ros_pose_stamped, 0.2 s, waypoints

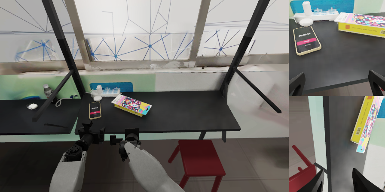R 599 123 109, 77 2 -64, 64 2 77, 41. L 660 339 81, 94 -14 -31, -15 -99 0, 90. Base. Camera 155 59 747, 76 1 -64, 0 -100 -1
right_pose: {position: {x: 0.5990, y: 0.1229, z: 0.1095}, orientation: {x: 0.630, y: 0.652, z: 0.302, w: 0.296}}
right_gripper: {position: 0.0405}
left_pose: {position: {x: 0.6603, y: 0.3391, z: 0.0806}, orientation: {x: 0.806, y: -0.061, z: 0.587, w: 0.045}}
left_gripper: {position: 0.0896}
base: {forward: 0.0000, left: 0.0000, turn_left: 0.000}

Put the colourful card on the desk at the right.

right_pose: {position: {x: 0.5990, y: 0.1230, z: 0.1095}, orientation: {x: 0.630, y: 0.651, z: 0.302, w: 0.296}}
right_gripper: {position: 0.0404}
left_pose: {position: {x: 0.6602, y: 0.3390, z: 0.0806}, orientation: {x: 0.806, y: -0.061, z: 0.587, w: 0.044}}
left_gripper: {position: 0.0887}
base: {forward: 0.0097, left: 0.0004, turn_left: 0.002}
